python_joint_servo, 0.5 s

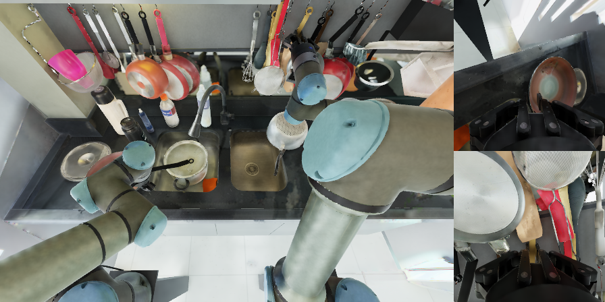R joints 81 -61 96 -218 -85 12, 803 -273 443, 100 -6 6, 5 98 19, 16. L joints 54 -102 142 -122 -66 -13, 365 342 88, 13 42 -90, 38 82 43, 26. Camera 79 0 758, 55 -2 -83, -1 -100 2
right.servo_j([1.417, -1.061, 1.670, -3.812, -1.486, 0.206])
right.gripper.move(0.016)
left.servo_j([0.942, -1.775, 2.475, -2.129, -1.150, -0.220])
left.gripper.move(0.026)

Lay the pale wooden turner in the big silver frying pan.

right.servo_j([1.427, -1.078, 1.642, -3.783, -1.517, 0.204])
right.gripper.move(0.000)
left.servo_j([0.959, -1.827, 2.446, -2.055, -1.148, -0.202])
